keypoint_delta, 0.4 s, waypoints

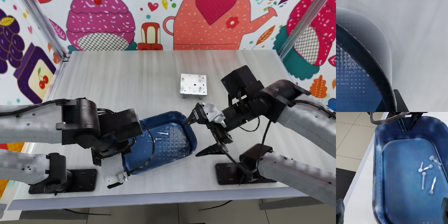R 86 449 198, -79 56 -25, -29 2 96, 97. L -137 538 173, 8 100 5, -94 9 -34, 3. Camera 609, 2 85 53, 100 -3 0

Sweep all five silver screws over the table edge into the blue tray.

R500500500501499495498500504 L499538514503499494495500490
